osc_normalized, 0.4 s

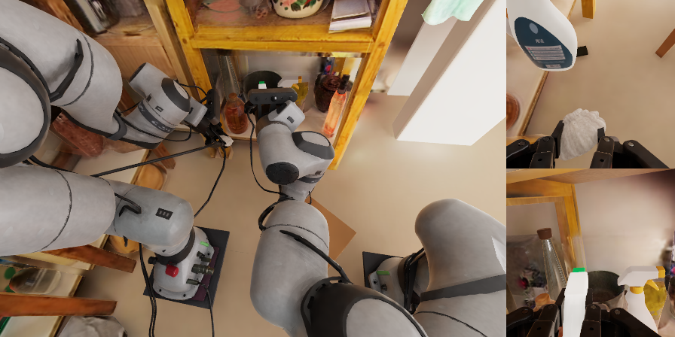R 449 128 287, 94 27 -21, 24 -96 -13, 23. L 362 263 146, 12 -45 -88, -97 -24 -1, 39. Camera -122 18 783, 50 16 -85, 17 -98 -9

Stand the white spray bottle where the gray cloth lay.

[0.386, 0.132, -0.086, -0.030, -0.007, 0.007, 1.00, 0.004, -0.008, 0.001, -0.003, 0.005, 0.004, 0.99]
